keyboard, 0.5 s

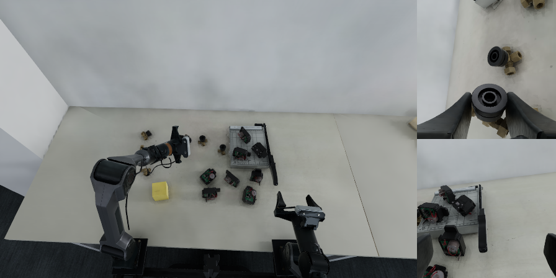R 302 787 262, 4 28 96, 99 13 -8, 99. L -101 872 554, 51 57 65, 5 74 -68, 29. Camera 937, 0 84 54, 100 0 0

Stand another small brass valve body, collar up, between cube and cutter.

L> d21 f13 s18 k11 q4 l16 x13
